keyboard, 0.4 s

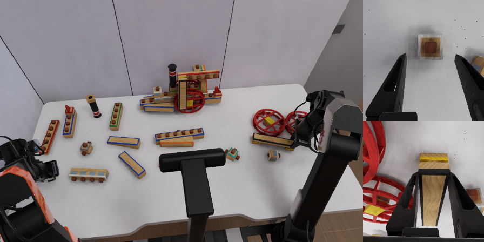R 421 799 528, -16 98 7, -25 3 -97, 31. L -456 778 399, -16 86 49, 95 0 31, 55. Camera 830, 0 78 62, 100 0 0

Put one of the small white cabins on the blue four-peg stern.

R> s1 x31 L> a3 f20 w11 x1
